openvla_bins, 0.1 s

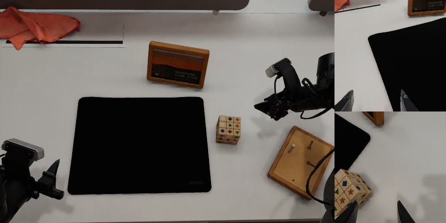R 252 -21 894, -60 8 80, 72 -38 58, 43. L -271 109 764, 27 -48 84, 95 29 -13, 51. Camera 857, 3 -50 -87

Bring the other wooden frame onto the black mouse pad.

133 135 125 124 137 127 123 128 128 128 128 128 128 146
